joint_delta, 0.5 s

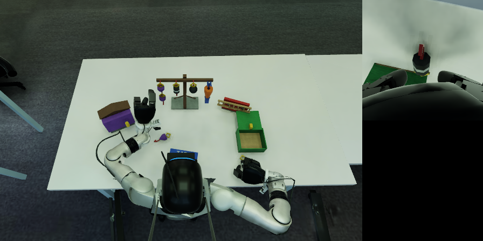R joints 73 -77 -38 -11 -101 -9 -80, 152 -286 46, 59 -8 -80, -12 98 -18, 42, tips -30 62 129, -31 112 124, -56 44 53. L joints -60 55 -72 -5 24 60 61, 413 142 238, 99 -9 -15, 9 -48 87, 47, tips 27 55 123, 31 114 125, 53 41 49. Camera -126 -10 995, 48 1 -88, 0 -100 -2

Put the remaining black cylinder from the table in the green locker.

R366447685574513565520507t500499500i500500500 L500500500500500500500498t500500500i500500500
